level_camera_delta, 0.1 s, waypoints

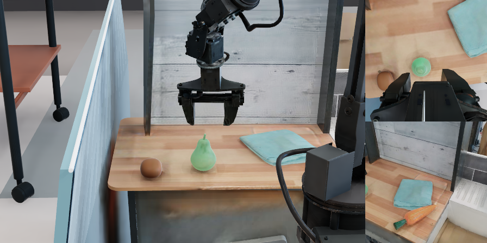R 41 307 792, 5 97 24, 99 -3 -10, 45. Camera 403, 0 37 93, 100 0 0

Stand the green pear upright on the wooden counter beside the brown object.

R493503498518501499500
